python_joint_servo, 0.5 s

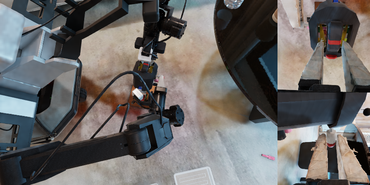R joints 22 125 -74 -57 58 -138, 391 8 264, 14 99 -9, 1 9 100, 12. L joints -46 101 -88 28 15 75, 331 59 331, -7 -32 -94, -97 23 0, 29. Camera 298 -308 987, 0 33 -94, 100 0 0
right.servo_j([0.387, 2.190, -1.295, -0.986, 1.007, -2.402])
right.gripper.move(0.012)
left.servo_j([-0.802, 1.765, -1.539, 0.483, 0.267, 1.311])
left.gripper.move(0.029)

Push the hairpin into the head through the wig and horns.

right.servo_j([0.385, 2.194, -1.291, -0.988, 1.007, -2.389])
right.gripper.move(0.000)
left.gripper.move(0.028)
